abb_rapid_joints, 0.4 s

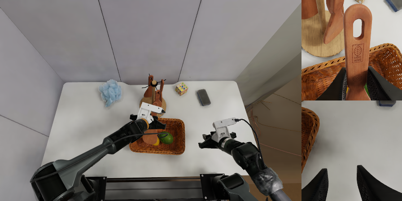R joints 15 49 -30 -3 45 4, 201 -247 200, 49 14 -86, 26 -96 0, 35. L joints -53 87 -61 18 30 -45, 290 8 211, 52 -36 -78, -38 -91 17, 25. Camera 20 33 915, 46 -2 -89, -3 -100 1
T_ROB_R: MoveAbsJ [15.1,48.8,-30.0,-3.0,45.0,3.7], vmax, fine, tool0;
T_ROB_R: g_MoveTo 34.7;
T_ROB_L: MoveAbsJ [-52.8,86.8,-61.0,18.5,29.8,-44.6], vmax, fine, tool0;
T_ROB_L: g_MoveTo 25.0;

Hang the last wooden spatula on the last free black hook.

T_ROB_R: g_MoveTo 34.5;
T_ROB_L: MoveAbsJ [-44.6,79.3,-47.2,37.1,3.4,-47.7], vmax, fine, tool0;
T_ROB_L: g_MoveTo 0.0;
